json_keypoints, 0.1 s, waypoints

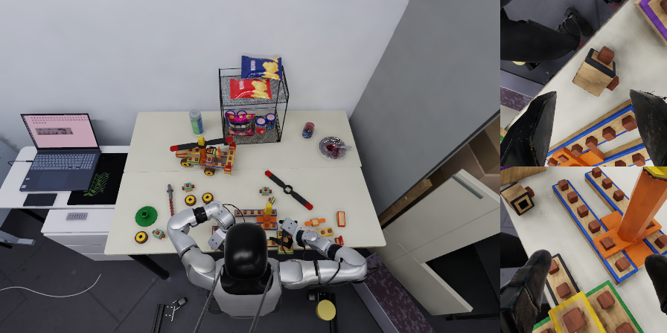R 205 -127 88, 40 72 -57, 87 -49 0, 70. L 174 59 70, -13 -12 -98, 70 70 -18, 56. Camera -157 8 1169, 53 -2 -85, -1 -100 2
{"right": {"points": [156.2, -212.6, 156.5, 165.5, -104.8, 87.8, 243.5, -148.7, 88.0]}, "left": {"points": [188.8, 73.8, 187.9, 200.0, 85.3, 63.0, 147.1, 32.4, 76.6]}}

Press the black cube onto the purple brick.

{"right": {"points": [155.7, -211.9, 157.2, 164.8, -104.0, 88.7, 243.2, -148.1, 88.6]}, "left": {"points": [183.8, 63.6, 187.0, 209.4, 76.9, 64.4, 143.5, 38.3, 70.4]}}
